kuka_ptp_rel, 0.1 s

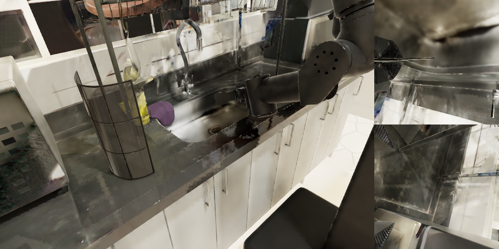R joints 34 -9 -60 -137 -4 39 75, 264 -452 278, 75 30 -60, 38 -93 1, 103. L joints 24 11 -5 -96 95 29 1, 351 68 44, 72 -58 -38, 41 -9 91, 4. Camera -272 788 462, 71 -47 -53, -60 -80 -10

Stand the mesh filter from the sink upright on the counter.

L: PTP_REL {A1 1.99, A2 0.54, A3 1.08, A4 -4.05, A5 1.68, A6 0.42, A7 2.38}
L: GRIP(0.0)
